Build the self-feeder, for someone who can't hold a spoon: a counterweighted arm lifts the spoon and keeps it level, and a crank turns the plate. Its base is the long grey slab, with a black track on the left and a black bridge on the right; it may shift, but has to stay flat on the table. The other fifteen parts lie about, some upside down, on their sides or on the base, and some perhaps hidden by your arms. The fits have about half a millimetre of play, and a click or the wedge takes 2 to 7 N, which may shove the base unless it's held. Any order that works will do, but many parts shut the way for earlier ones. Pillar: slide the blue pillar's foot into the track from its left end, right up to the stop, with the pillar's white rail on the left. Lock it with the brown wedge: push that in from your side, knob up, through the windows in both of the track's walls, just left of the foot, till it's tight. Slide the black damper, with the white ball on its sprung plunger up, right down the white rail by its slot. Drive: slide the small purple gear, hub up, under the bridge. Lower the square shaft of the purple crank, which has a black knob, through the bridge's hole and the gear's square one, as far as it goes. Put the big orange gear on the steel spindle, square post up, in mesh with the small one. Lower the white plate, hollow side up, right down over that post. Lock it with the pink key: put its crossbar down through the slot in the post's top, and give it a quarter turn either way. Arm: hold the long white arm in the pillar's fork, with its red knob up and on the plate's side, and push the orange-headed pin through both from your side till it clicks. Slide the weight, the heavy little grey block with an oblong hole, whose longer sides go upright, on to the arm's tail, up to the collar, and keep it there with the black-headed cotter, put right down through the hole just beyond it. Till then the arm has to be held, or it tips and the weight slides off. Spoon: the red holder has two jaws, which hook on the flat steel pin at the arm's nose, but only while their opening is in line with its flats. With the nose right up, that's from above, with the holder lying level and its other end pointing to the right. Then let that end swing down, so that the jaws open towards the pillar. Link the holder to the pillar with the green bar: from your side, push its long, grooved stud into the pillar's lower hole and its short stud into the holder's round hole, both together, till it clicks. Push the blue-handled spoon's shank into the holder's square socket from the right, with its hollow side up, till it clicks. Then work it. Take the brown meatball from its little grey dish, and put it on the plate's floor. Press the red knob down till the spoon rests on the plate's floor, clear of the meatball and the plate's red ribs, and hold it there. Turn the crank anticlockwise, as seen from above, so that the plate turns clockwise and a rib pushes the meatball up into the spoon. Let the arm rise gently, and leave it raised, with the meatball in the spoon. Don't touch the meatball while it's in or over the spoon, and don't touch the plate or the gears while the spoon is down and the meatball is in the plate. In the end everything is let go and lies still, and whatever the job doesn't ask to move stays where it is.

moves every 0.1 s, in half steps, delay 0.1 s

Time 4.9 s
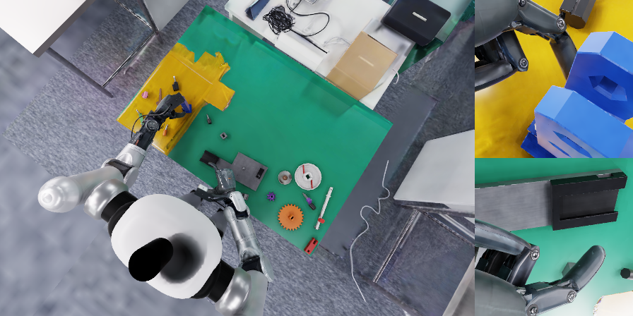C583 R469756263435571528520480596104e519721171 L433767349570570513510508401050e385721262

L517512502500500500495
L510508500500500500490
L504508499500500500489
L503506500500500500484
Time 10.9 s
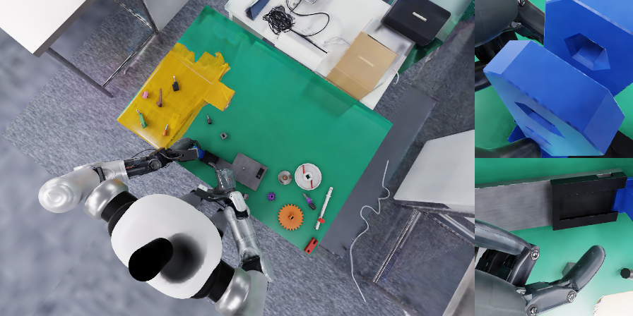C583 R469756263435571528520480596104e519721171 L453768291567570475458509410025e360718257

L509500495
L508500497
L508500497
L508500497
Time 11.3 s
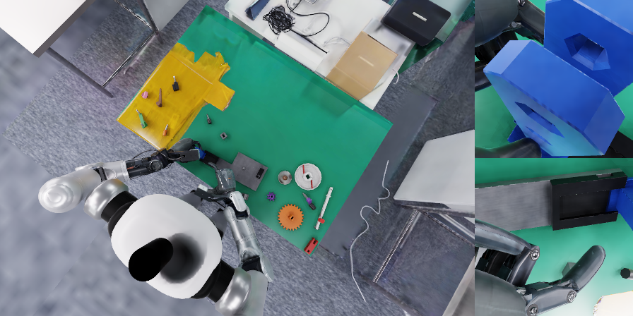C583 R469756263435571528520480596104e519721171 L455768290567570475457509410025e361719257

L506500495
L506500495
L508500497
L508500497
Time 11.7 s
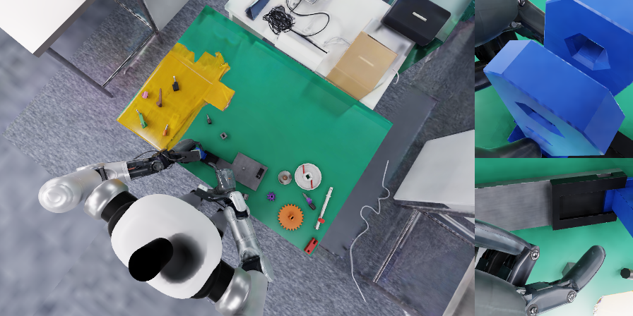C583 R469756263435571528520480596104e519721171 L456768290567570475458509410025e362719256

L503500498
hold
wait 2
L509500495
L518500491
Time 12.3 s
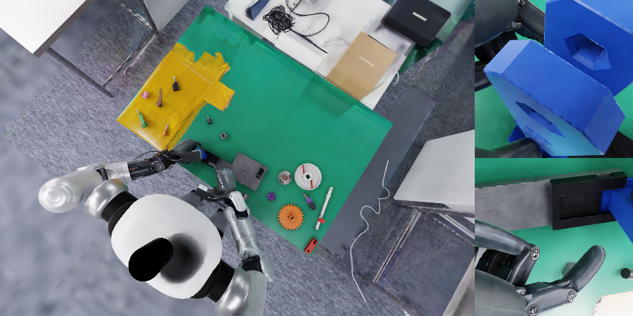C583 R469756263435571528520480596104e519721171 L457768289567570475458509410025e363720256

L514498492
L512498493
L515500493
L517500492
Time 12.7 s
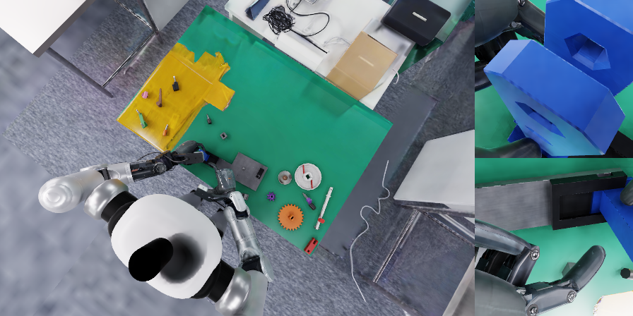C583 R469756263435571528520480596104e519721171 L460768287567570475458508410025e365720255

L512498493
L512498493
L514500495
L511500494
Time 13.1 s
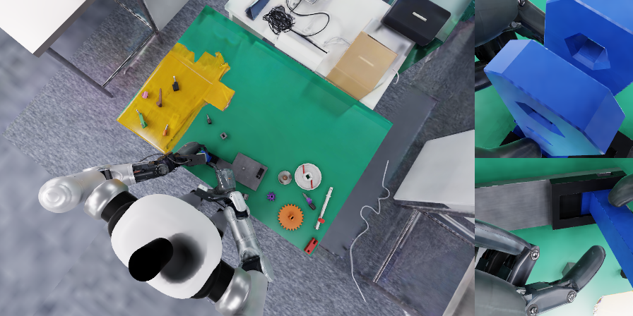C583 R469756263435571528520480596104e519721171 L462768286567570475458508410025e367721255

L509498495500500500504
L509498495
L511498494
L511500494e512504486
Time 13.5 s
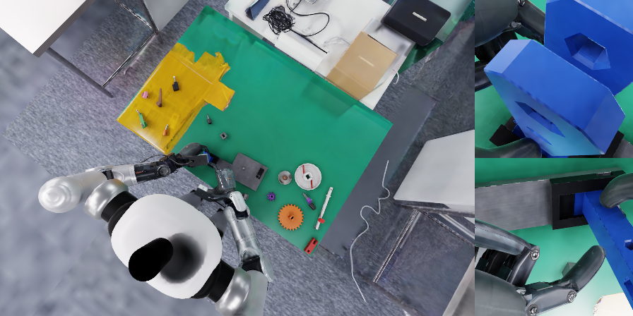C583 R469756263435571528520480596104e519721171 L464768285566571475458508410025e368721254

L510500497e512504486
L506498498
L505498496
L508498497
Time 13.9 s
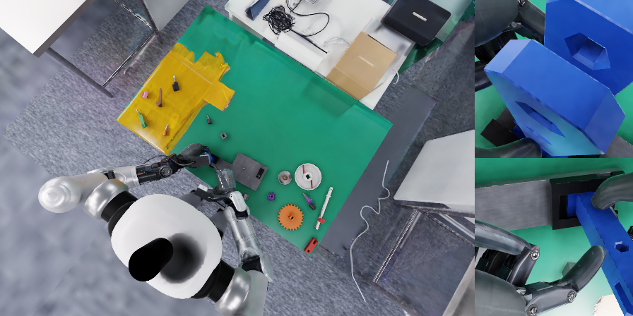C583 R469756263435571528520480596104e519721171 L465768284566571475457508410025e370722252

L508498497
L508500497
L508500497
L506498498
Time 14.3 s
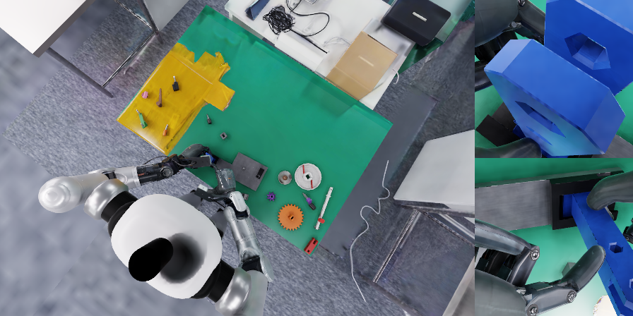C583 R469756263435571528520480596104e519721171 L467768284567570475458508410025e371722252

L506498498
L508500497
L508500497e507502487
L504498499e506502488
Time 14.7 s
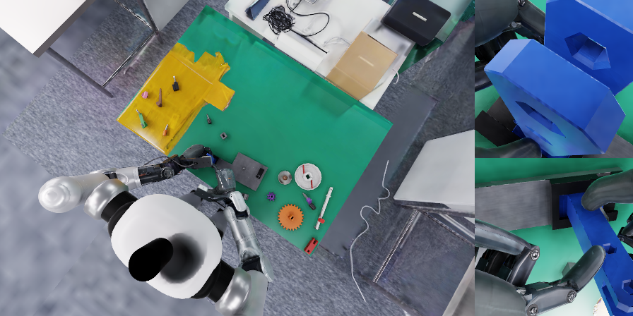C583 R469756263435571528520480596104e519721171 L468768283566571475458508410025e372722252

hold
hold
hold
L500498497499500498520
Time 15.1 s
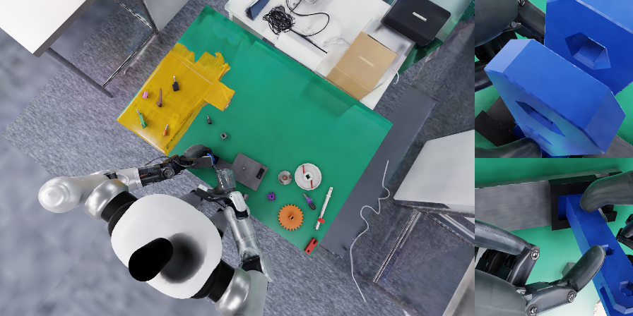C583 R469756263435571528520480596104e519721171 L468768283566571475458508410025e373723250

L500500497499500498520
L500500500500500500512
L498504501
hold
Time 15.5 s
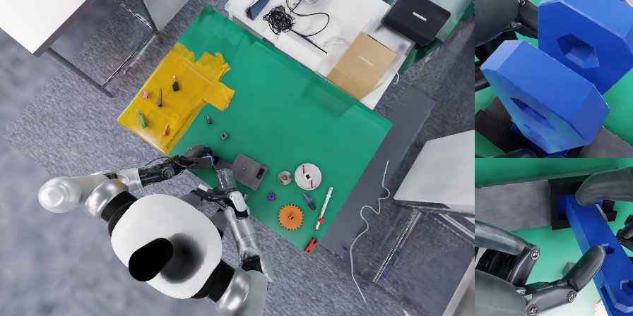C583 R469756263435571528520480596104e519721171 L468767283567570475458509410037e373723250

hold
hold
L491498505
L483494508
L482494506
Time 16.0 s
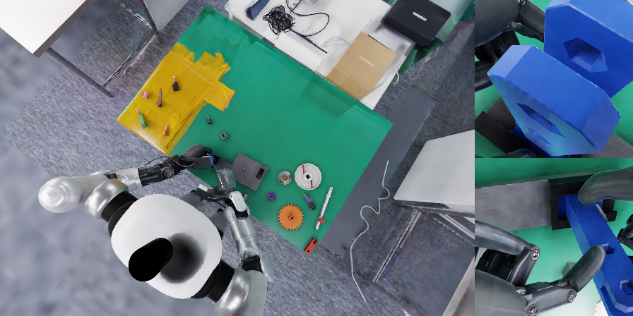C583 R469756263435571528520480596104e519721171 L467767283567570475458509410037e372722250

L484496505
L485496507
L485496507
L488496504
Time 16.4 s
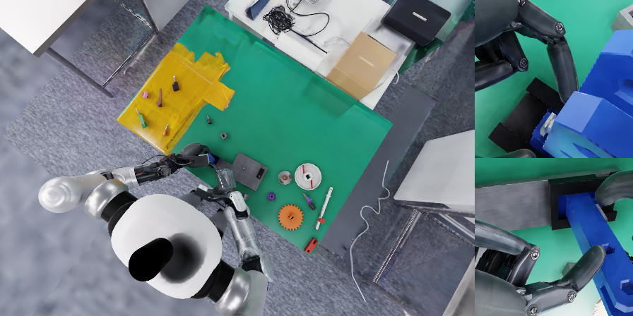C583 R469756263435571528520480596104e519721171 L464766285567570475458509410037e369722251

L490496503
L490496503e494500489
L490498503e495500486
L491496502
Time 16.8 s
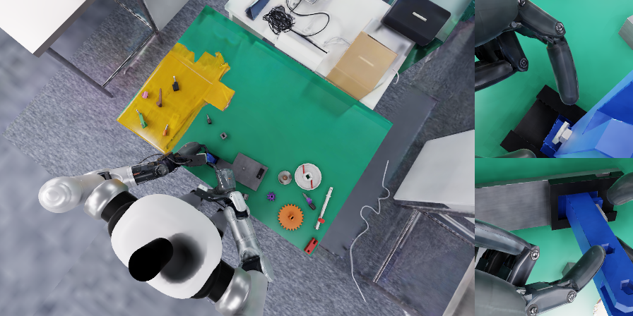C583 R469756263435571528520480596104e519721171 L462766286566571475458508410037e367721251

L492496503
L492498503
L492498503499500498507
L491496502499500498507
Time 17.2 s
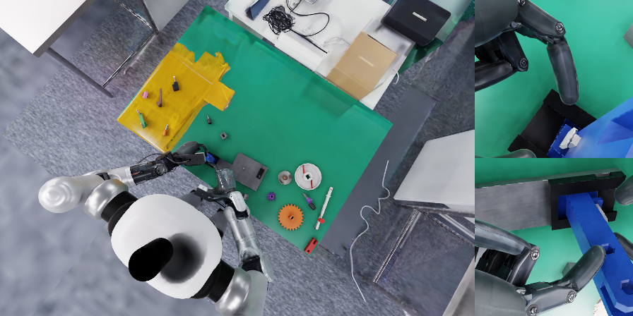C583 R469756263435571528520480596104e519721171 L461765286567570475458508410038e366721250

L490496503500500500505
L491498502
L492498503
L491498502
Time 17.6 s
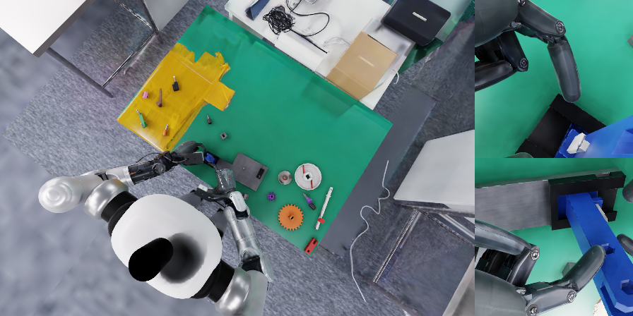C583 R469756263435571528520480596104e519721171 L459764287567570475458508410042e365721250

L492498503
L496498501
Le501502492
Le503502490
